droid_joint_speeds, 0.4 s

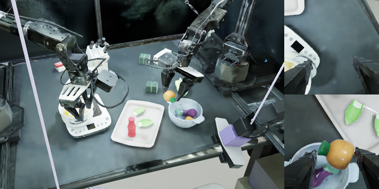R joints 26 -8 33 -5 39 4, -161 -126 132, -16 40 -90, 90 43 3, 47. L joints -34 0 13 0 70 -2, -205 167 173, -7 -9 -99, -84 55 1, 48. Camera -857 203 744, 74 -24 -62, -31 -95 0

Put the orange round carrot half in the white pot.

[-0.29, 0.61, -0.84, -0.13, 0.29, -0.59, 0.97, -0.62, -0.71, 0.53, 0.00, -0.10, 0.00, 0.28]
